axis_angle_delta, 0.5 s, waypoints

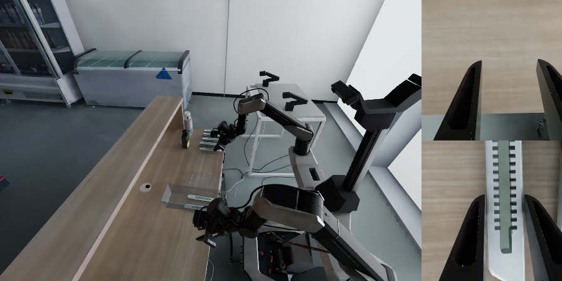R 491 -405 38, 62 -3 -78, -5 -100 0, 22. L 500 204 136, 71 -4 -70, -6 -100 0, 33. Camera 422 538 864, 8 -78 -62, -99 -11 0

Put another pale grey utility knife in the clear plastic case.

right position: 1.0 11.5 6.2; rotation: 0.09 -0.84 0.54 1.8; gripper: 0.0
left position: 0.0 0.0 0.0; gripper: 3.4
